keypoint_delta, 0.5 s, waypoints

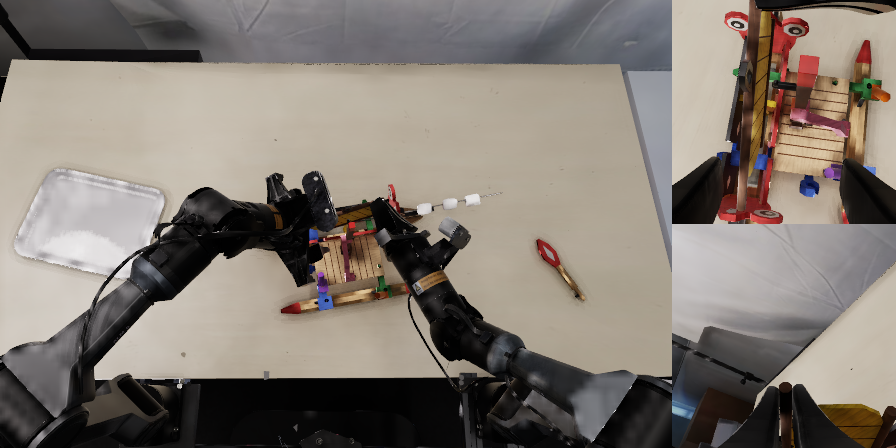R 84 705 286, -46 9 89, 49 86 16, 6. L -20 707 248, 46 85 26, 31 12 -94, 59. Camera 933, 2 94 34, 100 -2 0

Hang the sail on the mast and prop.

R504504493497506498490495496 L500500500501501496499499504
